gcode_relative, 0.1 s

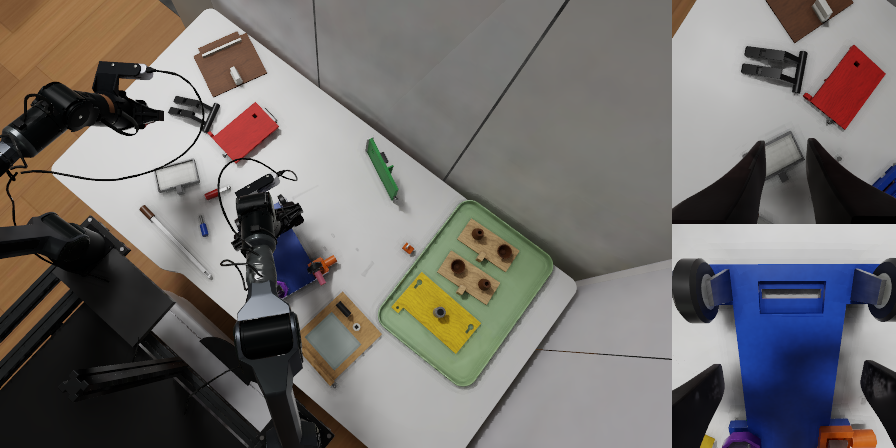R 285 17 68, 1 -1 -100, 95 -32 2, 99. L 290 345 223, 39 5 -92, 52 -84 17, 29. Camera 204 -239 1191, 16 14 -98, 64 -77 0

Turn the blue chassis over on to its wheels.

T1 G91 G1 X0.0 Y0.0 Z0.0 A0.0 B0.0 C0.0 S99.8
T2 G91 G1 X0.0 Y0.0 Z0.0 A0.0 B0.0 C0.0 S29.5
